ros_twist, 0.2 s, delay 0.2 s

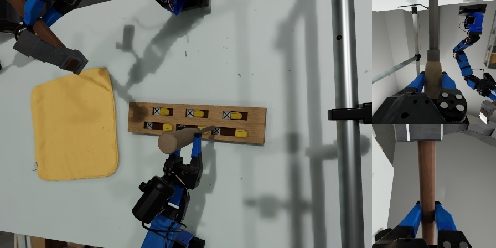R 133 -172 371, 67 74 3, -1 -3 100, 16. L -75 17 205, -27 -96 5, 96 -27 -1, 29. Camera -273 -21 699, 38 2 -93, -92 -3 -38

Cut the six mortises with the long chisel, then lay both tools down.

right_twist: {linear: {x: 0.005, y: 0.000, z: -0.009}, angular: {x: -0.04, y: -0.02, z: 0.00}}
right_gripper: {position: 0.000}
left_twist: {linear: {x: 0.126, y: -0.044, z: 0.008}, angular: {x: 0.12, y: -0.02, z: 0.41}}
left_gripper: {position: 0.000}
